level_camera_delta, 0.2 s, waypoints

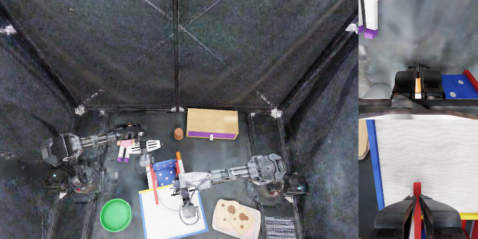R 17 1076 157, 2 100 -6, -98 1 -21, 2. L -161 1139 338, 5 97 -25, 98 0 20, 2. Camera 1260, 0 90 43, 100 0 0

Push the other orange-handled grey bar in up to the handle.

R500495500500500498501 L499496502499501500499
